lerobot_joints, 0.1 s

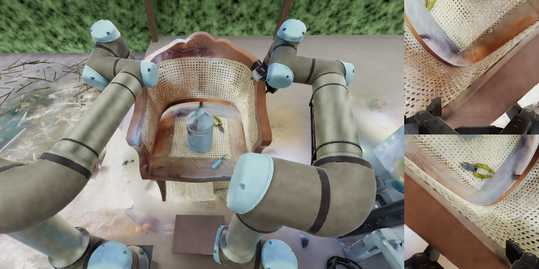R joints 72 -85 80 -109 -82 39, 650 -296 434, 42 2 -91, 73 59 35, 88. L joints 75 -83 79 -111 -87 -65, 665 254 432, 42 -5 -91, -71 61 -36, 88. Camera -64 -24 930, 65 -1 -76, -1 -100 0
{"right_j1.pos": 72.4, "right_j2.pos": -84.6, "right_j3.pos": 79.7, "right_j4.pos": -108.8, "right_j5.pos": -82.2, "right_j6.pos": 38.5, "right_grip.pos": 100, "left_j1.pos": 75.3, "left_j2.pos": -83.1, "left_j3.pos": 78.6, "left_j4.pos": -111.3, "left_j5.pos": -86.6, "left_j6.pos": -64.7, "left_grip.pos": 100}

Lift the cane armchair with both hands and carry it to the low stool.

{"right_j1.pos": 72.1, "right_j2.pos": -85.0, "right_j3.pos": 79.6, "right_j4.pos": -109.3, "right_j5.pos": -81.9, "right_j6.pos": 39.5, "right_grip.pos": 71, "left_j1.pos": 75.4, "left_j2.pos": -83.4, "left_j3.pos": 78.4, "left_j4.pos": -112.0, "left_j5.pos": -86.7, "left_j6.pos": -65.4, "left_grip.pos": 70}
